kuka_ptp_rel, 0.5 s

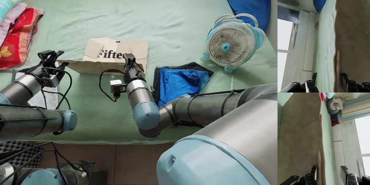R joints 119 -72 137 -226 -102 104, 468 59 276, 91 26 -33, 36 -8 93, 50. L joints 89 -78 149 -231 -105 -93, 493 341 270, 90 -28 -34, -36 -5 -93, 50. Camera 60 -10 802, 44 3 -90, 1 -100 -3

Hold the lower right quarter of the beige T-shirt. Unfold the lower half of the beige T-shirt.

R: PTP_REL {A1 -0.22, A2 -8.08, A3 0.24, A4 19.04, A5 3.34, A6 5.57}
R: GRIP(49.9)
L: PTP_REL {A1 2.50, A2 -9.49, A3 -1.32, A4 23.10, A5 -4.12, A6 1.97}
L: GRIP(49.6)
